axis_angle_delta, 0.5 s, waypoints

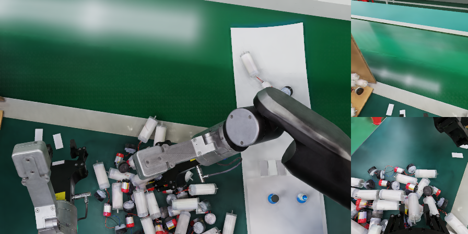R 348 48 54, -11 70 -70, 99 16 0, 34. L 411 195 111, 79 1 -62, 1 -100 0, 35. Camera 271 16 955, 19 -3 -98, -18 -98 0

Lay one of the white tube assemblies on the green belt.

right position: 0.1 0.0 -0.5; rotation: -0.06 -0.01 -1.00 0.5; gripper: 0.0
left rotation: -0.14 0.28 0.95 0.1; gripper: 3.6
